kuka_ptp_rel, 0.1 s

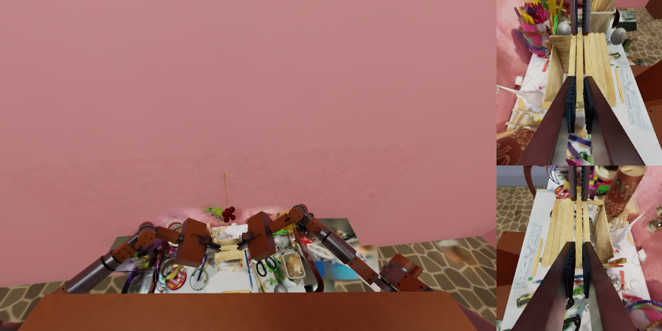R joints 131 -80 -139 -76 70 72 -55, 368 25 145, -5 68 -73, 100 8 0, 7. L joints -93 -68 131 -113 -51 63 45, 360 127 141, 6 -74 -67, -100 -8 1, 7. Torso joints 90. Base. Camera 55 1 871, 75 -1 -66, -1 -100 1

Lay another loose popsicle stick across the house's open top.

R: PTP_REL {A1 0.00, A2 -0.07, A3 -0.03, A4 0.01, A5 -0.13, A6 -0.07, A7 0.02}
R: GRIP(3.1)
L: PTP_REL {A1 0.09, A2 0.02, A3 -0.10, A4 -0.03, A5 -0.07, A6 -0.18, A7 0.19}
L: GRIP(2.2)
